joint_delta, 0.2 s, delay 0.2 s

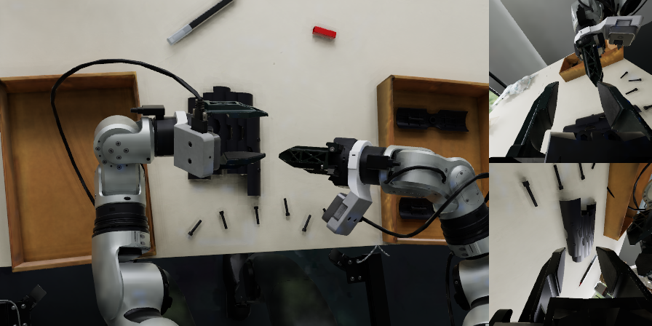R joints -39 -39 27 2 -38 -49 53, 270 -17 68, 16 71 -68, 7 68 73, 39. L joints -38 24 -3 39 -26 -39 -89, 294 45 119, 3 -100 -1, -89 -2 -46, 50. Camera 161 223 847, 13 -21 -97, -2 -98 21

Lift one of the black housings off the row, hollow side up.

R490545527534404495459501 L500500500500500500500499
